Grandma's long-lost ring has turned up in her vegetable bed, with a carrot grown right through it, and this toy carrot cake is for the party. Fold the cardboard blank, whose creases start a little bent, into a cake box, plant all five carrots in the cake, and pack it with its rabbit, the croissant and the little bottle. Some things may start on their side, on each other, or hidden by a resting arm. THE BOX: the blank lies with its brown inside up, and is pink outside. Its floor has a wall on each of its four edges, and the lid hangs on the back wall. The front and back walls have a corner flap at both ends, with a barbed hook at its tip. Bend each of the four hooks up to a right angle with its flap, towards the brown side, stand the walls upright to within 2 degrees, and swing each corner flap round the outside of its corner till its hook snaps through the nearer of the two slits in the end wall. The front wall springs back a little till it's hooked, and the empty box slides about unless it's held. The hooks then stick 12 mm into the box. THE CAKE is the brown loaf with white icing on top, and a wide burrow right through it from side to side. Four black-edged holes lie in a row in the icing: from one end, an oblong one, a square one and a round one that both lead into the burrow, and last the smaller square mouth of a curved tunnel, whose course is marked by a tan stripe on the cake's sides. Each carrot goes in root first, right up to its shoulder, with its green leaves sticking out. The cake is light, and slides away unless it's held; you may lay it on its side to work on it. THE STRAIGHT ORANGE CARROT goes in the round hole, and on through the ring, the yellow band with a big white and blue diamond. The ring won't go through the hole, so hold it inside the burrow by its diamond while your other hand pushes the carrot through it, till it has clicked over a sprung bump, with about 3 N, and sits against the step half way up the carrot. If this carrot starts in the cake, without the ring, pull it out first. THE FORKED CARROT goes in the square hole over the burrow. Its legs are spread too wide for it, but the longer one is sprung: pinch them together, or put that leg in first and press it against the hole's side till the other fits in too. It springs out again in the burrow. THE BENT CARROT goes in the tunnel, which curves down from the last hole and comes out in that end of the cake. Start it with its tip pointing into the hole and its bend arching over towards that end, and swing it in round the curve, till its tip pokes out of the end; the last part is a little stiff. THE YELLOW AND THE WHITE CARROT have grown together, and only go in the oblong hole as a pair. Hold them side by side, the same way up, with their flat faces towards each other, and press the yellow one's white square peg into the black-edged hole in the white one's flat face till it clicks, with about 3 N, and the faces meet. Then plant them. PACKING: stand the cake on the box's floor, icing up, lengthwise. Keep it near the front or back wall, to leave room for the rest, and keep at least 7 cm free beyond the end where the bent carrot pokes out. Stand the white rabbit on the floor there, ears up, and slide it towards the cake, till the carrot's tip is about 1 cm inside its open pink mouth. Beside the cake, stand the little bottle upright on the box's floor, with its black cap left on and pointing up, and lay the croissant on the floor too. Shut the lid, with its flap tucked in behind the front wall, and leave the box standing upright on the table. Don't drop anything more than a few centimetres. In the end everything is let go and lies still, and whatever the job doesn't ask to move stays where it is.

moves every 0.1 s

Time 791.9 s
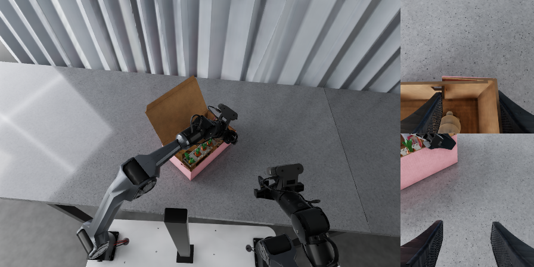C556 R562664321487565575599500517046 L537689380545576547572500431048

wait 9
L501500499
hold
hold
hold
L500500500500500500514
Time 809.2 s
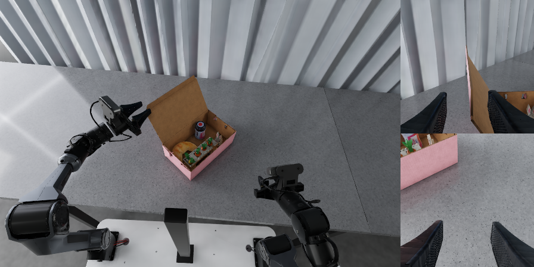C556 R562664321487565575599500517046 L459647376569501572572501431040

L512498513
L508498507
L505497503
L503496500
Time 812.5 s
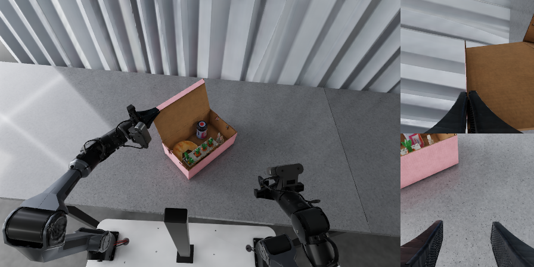C556 R562664321487565575599500517046 L469646373569498572513599491002

L501505496511500514499
L499505497506500509499
L499505497503500506499
L499505497503500505499
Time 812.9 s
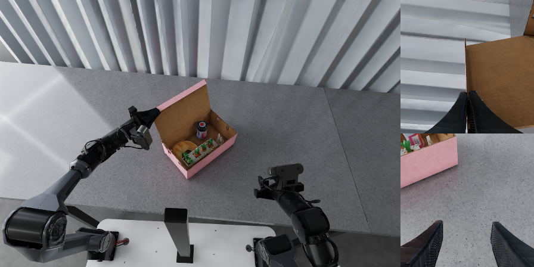C556 R562664321487565575599500517046 L469646373569497572510599494002

L499505497503500505499
L499505497502500505499
L499505497502500504514
L499505497502500504513
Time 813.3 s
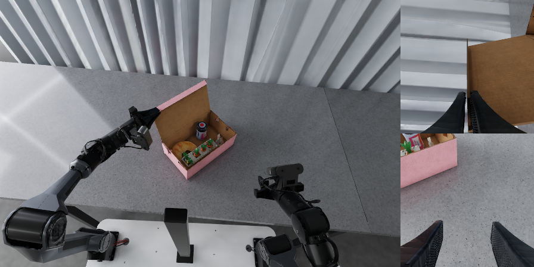C556 R562664321487565575599500517046 L469646373569497572507600497010

L499505497501500503508
L500505497
L500505497
L499504497
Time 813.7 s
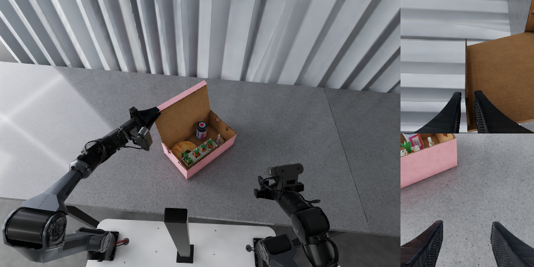C556 R562664321487565575599500517046 L468647373569498572505600499014

L497504496
L496504494
L489505485
L482505477
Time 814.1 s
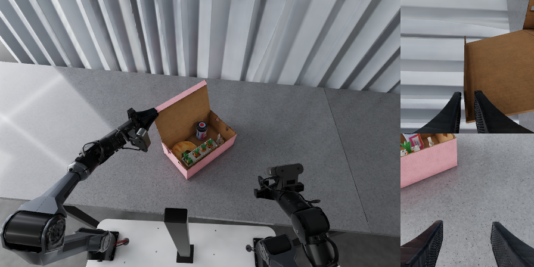C556 R562664321487565575599500517046 L466647371568498573504600499014

L484504477
L490503480498503500500
L496503487498502499500
L499504492498502499500
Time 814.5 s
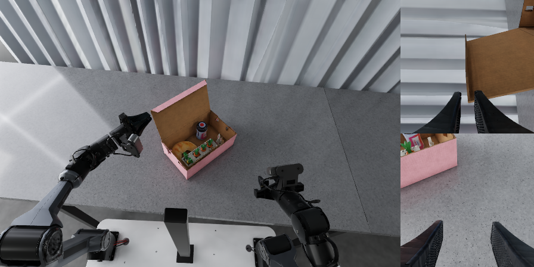C556 R562664321487565575599500517046 L461646367568498573503600499014

L501505496498502499500
L501505497497501498500
L501505497497501498500
L501505497497501498500
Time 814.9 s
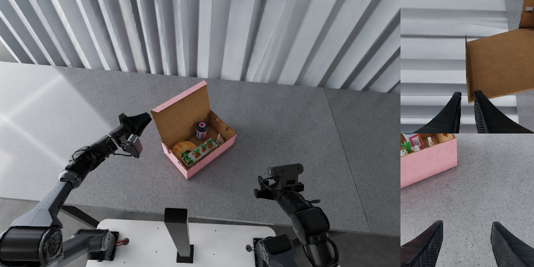C556 R562664321487565575599500517046 L461646366569498573503600500014

L501506497497501499500
L501506497497501499500
L500506498497501499500
L500506498497501498500
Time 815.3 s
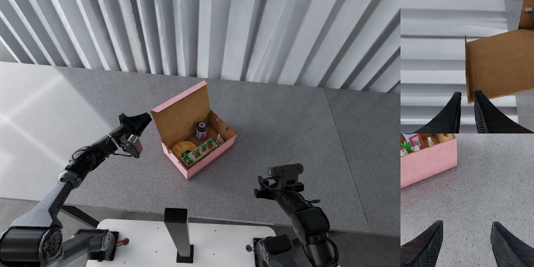C556 R562664321487565575599500517046 L462646366569498573503600499014

L501505498498501498500
L501505498
L501505498
L500505498497501498500
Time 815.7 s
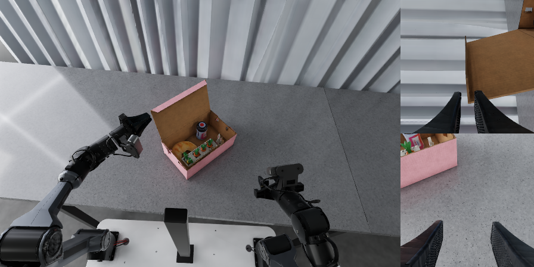C556 R562664321487565575599500517046 L462647366569498572503600500014

L500505498497501498500
L500504498
L501505498
L501505499
L501504499
L500504499
L500504499
L501504499
L501504499
L500504499
L500504499
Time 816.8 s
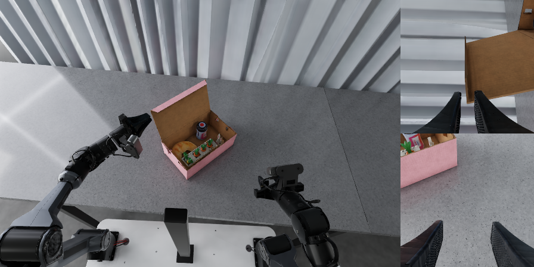C556 R562664321487565575599500517046 L462647366569498572504600499014

L501504499494501496526
L501505500490501492526
L500506501481502483513
L500506503473503476500
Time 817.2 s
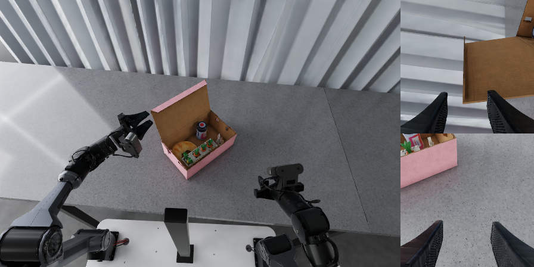C556 R562664321487565575599500517046 L462648366569500572515598486039

L500507504467504470500
L501508505463504468500
L501508505462504468500
L500508505461503468500
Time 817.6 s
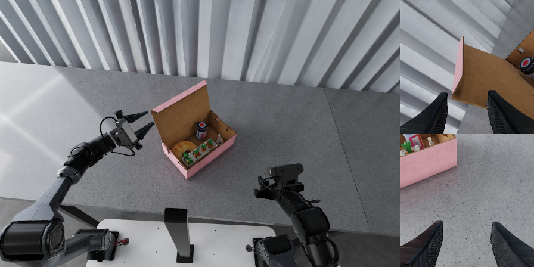C556 R562664321487565575599500517046 L462649366572504570544575450039

L499509505460502468500
L499509505460502469500
L498509505459501470500
L498509505459500470500
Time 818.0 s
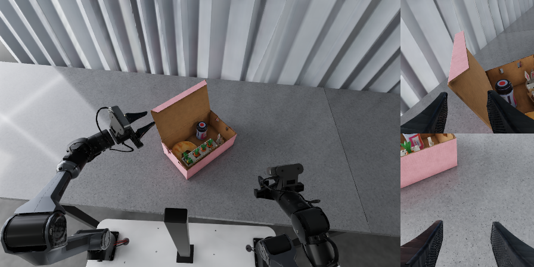C556 R562664321487565575599500517046 L462651367575511566561528426039

L497509504460499471500
L497509504461499473500
L497507504469499479500
L498506503477499485500
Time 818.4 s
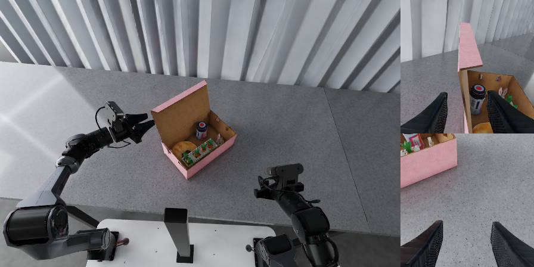C556 R562664321487565575599500517046 L462653367577516562564481425039

L498504503487499492500
L498503503494499496500
L497503503497499499500
L497503503
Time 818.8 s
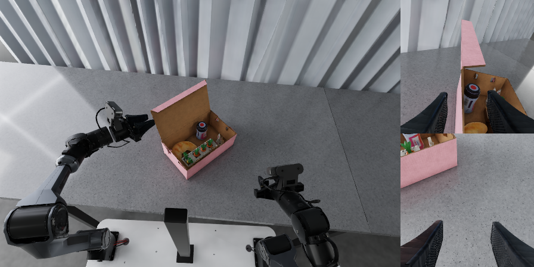C556 R562664321487565575599500517046 L462653367578517561563473427039

L497502503
L498502503
L498502503
L498502503
L498502503
L498502503
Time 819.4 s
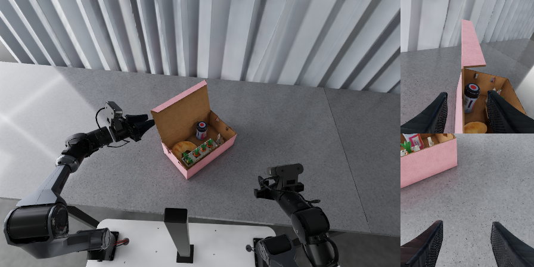C556 R562664321487565575599500517046 L462653367578517561563472427039

L498502503
L498502502
L498502502
L498501501
L498501501
L498501501
L499501501
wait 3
L498501501
hold
L501501503
L504501506
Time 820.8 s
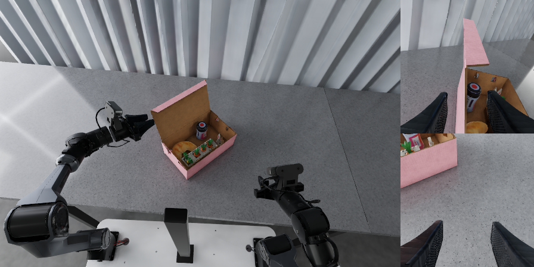C556 R562664321487565575599500517046 L462654368577518561563471428039

L509502511
L515502515502499500500
L515501515
L513499513
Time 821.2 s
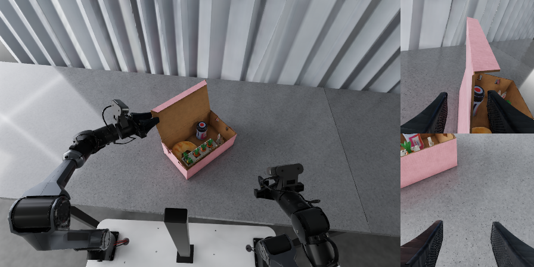C556 R562664321487565575599500517046 L466656372577518561564471429039

L508497507
L505496503
L503496500502501500494
L503496499502501500494
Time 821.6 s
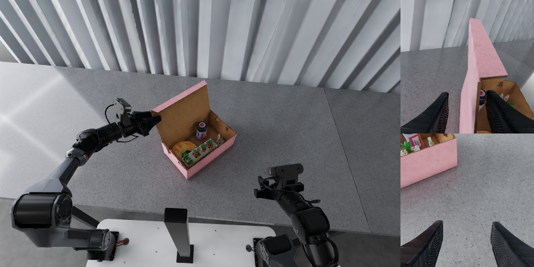C556 R562664321487565575599500517046 L467656374576518562564471429036

L503496498502501500488
L503495498502501500488
L503495498502501500488
L503495498502501500488
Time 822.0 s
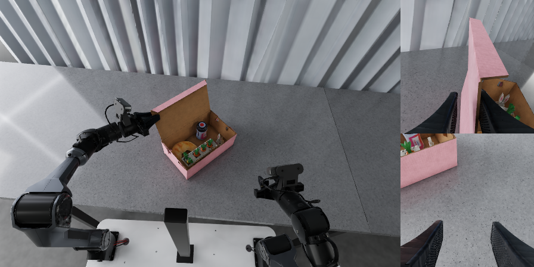C556 R562664321487565575599500517046 L467656374576518562564471429018

L503496498501501500489
L502496498501501500491
L501497498501501500493
L501497498501500500495
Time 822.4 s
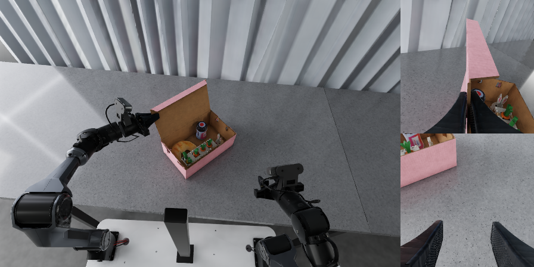C556 R562664321487565575599500517046 L468656374577517561564472428003

L500498499
L500498499
L500498499
L500498499500500500504
L500498499
L500498499
L500498499
L501498497502500501500
L503497496503500503500
R496502503500498500494 L509496490509500509500
R491505506500496499494 L514495484515499514500
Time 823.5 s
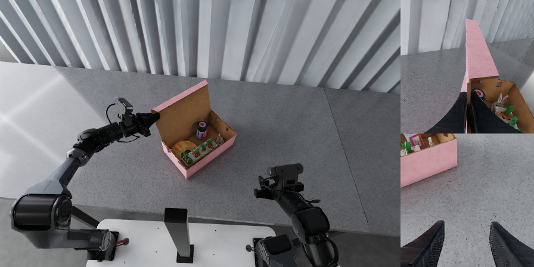C556 R562664321487565575598500517042 L469655373576517562564477427003

R480511514500492499488 L519497478520499519500
R472517520499488499488 L521500476523500522500
R467520525499486499488 L522504475524500523500
R464521527499483499488 L522506474524500524500
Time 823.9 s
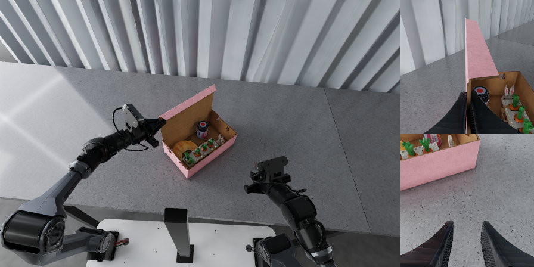C556 R553670328478567571595499530024 L475654365573517567566508426002

R461520527499482500488 L522509474524501524500
R461520526500482500488 L523511475525502524500
R462519526500483500491 L522515476525502523500
R462519526500484500493 L522517476526502523500
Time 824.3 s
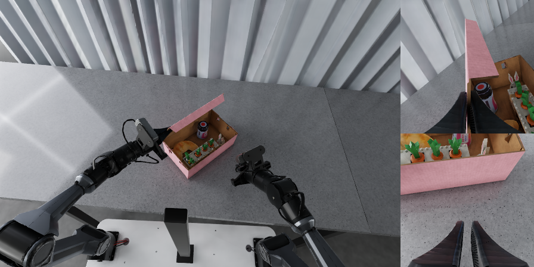C556 R539680339465571561586498551002 L482657358568515572560545434002

R463517524500484501495 L521518477526502523500
R464513523501485502500 L520518478527502523500
R472503517502488503500 L519518479527502523500
R480498511502492503500 L518519480527502522500
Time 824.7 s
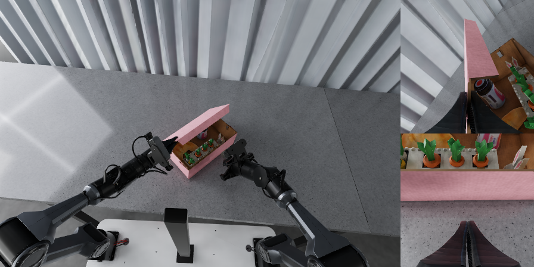C556 R531686346457572554577498563000 L486662353565512575550567446002

R488493504502496503500 L516516483524503519500
R493491500501499503500 L513514487520504516500
R496490498501500503500 L510507490514504511500
R497490497501500503500 L508503492511504507500
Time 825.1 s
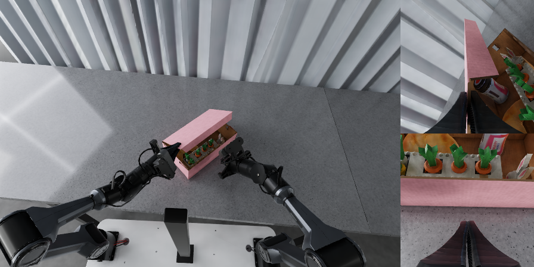C556 R529687347456572554576498565000 L488666350564509576542579456002

R498491496501500503500 L507501493509505505500
R498491497501500503500 L507500493508505505500
R498491496501500503500 L507500494507505505500
R498491496501500503500 L507500494507505504500
R497491496501500503500 L507500494508505505500
R497491496501500503500 L507500494507505505500
R498491496500500503500 L507500494507505504500
R498492496500500503500 L507500494508505505500
R498492496501500503500 L507500494507505505500
R498492496500500503500 L507500494507505504500
R498491496500500503500 L507500494508505505500
R497492495500500503500 L507500494507505505500
R497491495500500503500 L507500494507505504500
R498492495500500503500 L507500494508505505500
R498491496501500503500 L507500494507505504500
R498491496501500503500 L507500494507505504500
R498491496500500503500 L507500494508505505500
R498491496500500503500 L507500494508505505500
R497491495500500503500 L507500494507505504500
R497492495500500503500 L507500494507505504500
R498492495500500503500 L507500494507505505500
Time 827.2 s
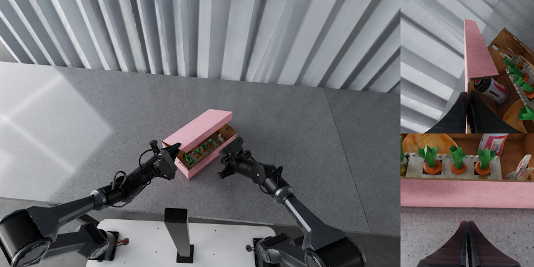C556 R529686347456572554576497565000 L488666350564509577541580456002

R498492495500500503500 L507500494507505505500
R498492495500500503500 L507500494507505504500
R497492495500500503500 L508502492509505506500
R497492495500500503500 L509504491511505508500
R498492495500500503500 L512510487516505513500
R498492496501500503500 L515516485520505517500
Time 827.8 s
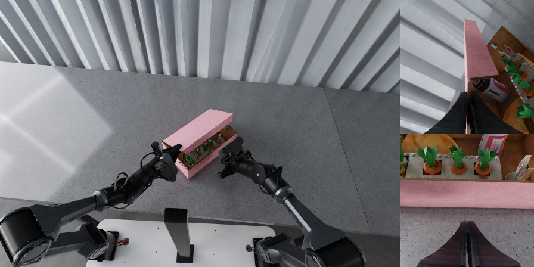C556 R529686347456572554576498565000 L489668349564508577537584461002

R498492496501500503500 L515519483523505519500
R498492495500500503500 L514520483523505519500
R498492495500500503500 L513518484521505517500
R498492495500500503500 L512516485519506515500
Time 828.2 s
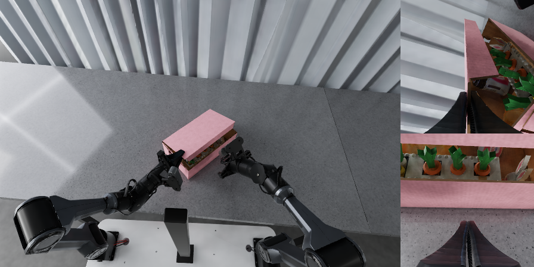C556 R529686348456572555576497565000 L491674347562504578522595477002

R498492495500500503500 L510510486514506511500
R498492495500500503500 L509505487510506507500
R497492495500499503500 L508501488508506505500
R497493495 L508500489507506504500
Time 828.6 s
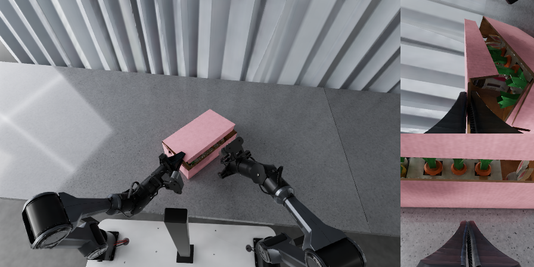C556 R529686347456572554576498565000 L491676347562503578518597482002

R498493496 L508500489507507504500
R499493497 L508500489506507504500
R499494497 L508500489506506504514
R499494497 L508500489506506504511
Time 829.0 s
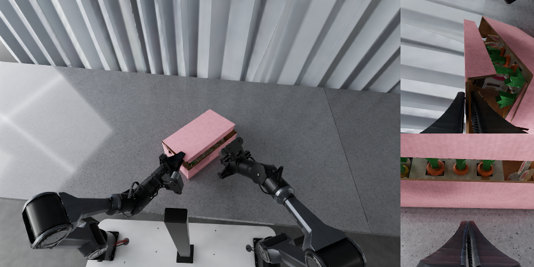C556 R529686347455572554576499565000 L491676346562504578516597482010

R499494498 L508500489506506503506
R500494498 L508496491506506501500
R499494498 L508496490506506501500
R500494498 L508496490506506501500
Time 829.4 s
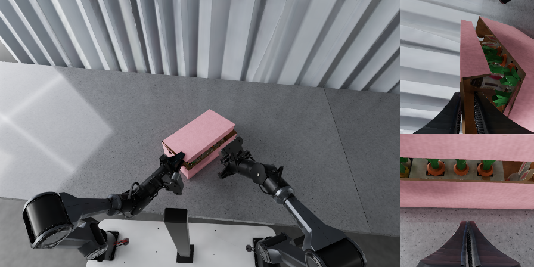C556 R528686347455571554576499565000 L491677346563504578515597482013

R500494498 L507496489506506501500
R500494497 L506496488506506501500
R500494497 L497497480506506501500
R500494498 L489497473506506501500
R500494498 L489497473506506501500
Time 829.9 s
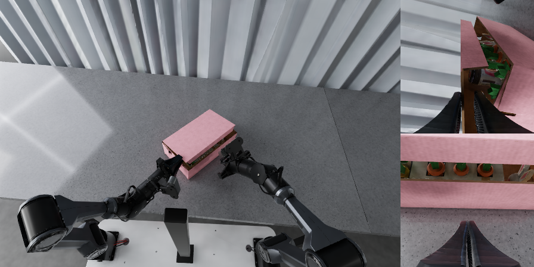C556 R528686347455571554576499565000 L488678343563505577514597482013

R500494498 L494494478506506501500
R500494498 L500492485506506500500
R500494498 L504489489506505499500
R500494498 L506489491506505499500
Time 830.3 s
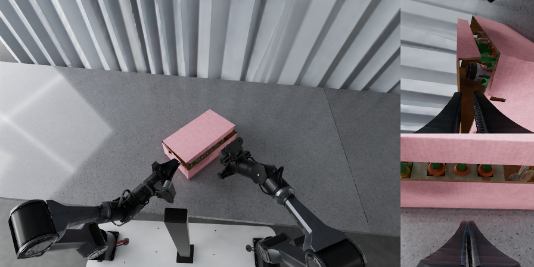C556 R528686347455571554576499565000 L485679340563506577513597482013

R500495498 L507490492507505500500
R500497499 L507490492507505500500
L507490492507505499500
L507490492506505499500
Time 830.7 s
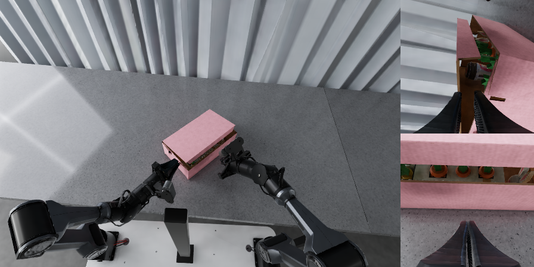C556 R528685346454571554576499565000 L485679340563506577513597482013

L507490492506505499500
L507490492507506499500
L507490492507506499500
L507489492507506499500
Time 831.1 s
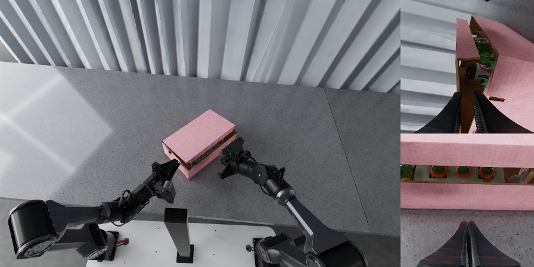C556 R528685346454570554576499565000 L485679340563506577513597482013

L507489492507505499500
L507489493507505499500
L506489493507505499500
L506489493507505499500
L507489493507505499500
L507489493507505499500
L507489493507505499500
L506489493507505499500
L506489493507505499500
L506489493507505499500
L507489493507505499500
L507489493507505499500
L506490493506505499500
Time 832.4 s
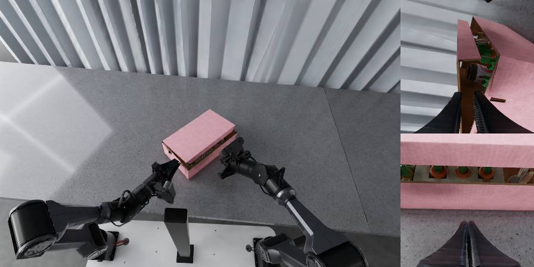C556 R528684346454570554576499565000 L486678340564505577513598482013

L505491494506504499500
L505491494505504499500
L505491494505504499500
L505491495505504499500
L505492495505504499500
L505492495505504499500
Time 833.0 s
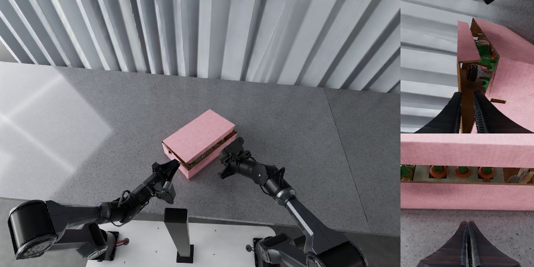C556 R528684346454570554576499565000 L486678339564505576513598483013

L505492494505504499500
L505492495505504499500
L505492495505504499500
L505488497505504499495
L504486500505504499495
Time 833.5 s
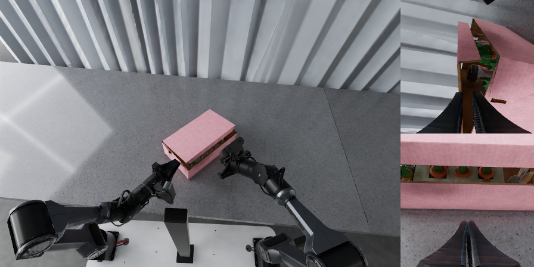C556 R528684346454570554576499565000 L485678340564505576512598483009

L504478507505504499494
L505471512505504498495
L513472517505504498500
L520479519505504499500
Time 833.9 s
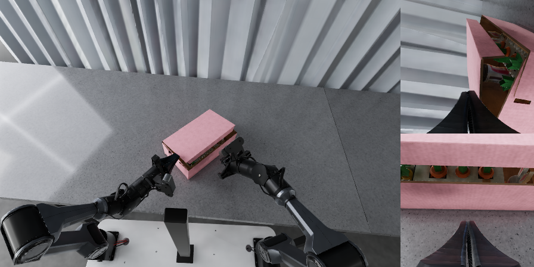C556 R528684346454570554576499565000 L486673345565504576513598484000

L524486517505504499500
L524494515504503499500
L517495508504503499500
L512492503504503499500
